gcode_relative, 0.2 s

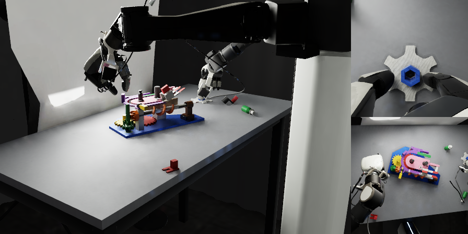R 554 -338 28, 30 16 -94, 46 -89 0, 40, tips -11 -105 81, -11 -39 87, -23 -74 14, -41 -74 7, -58 -73 -5. L 451 222 170, -14 -51 -85, 87 34 -35, 22, tips 12 -96 78, 13 -48 77, 18 -72 14, 35 -73 4, 53 -71 -3. Camera -527 1046 492, 64 -71 -31, -74 -67 0

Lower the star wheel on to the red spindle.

T1 G91 G1 X0.2 Y0.2 Z-2.7 A0.0 B0.0 C0.0 S47.2
T1 M100 (index) 0.1 0.9 0.2
T2 G91 G1 X0.0 Y0.0 Z0.0 A0.0 B0.0 C0.0 S27.8
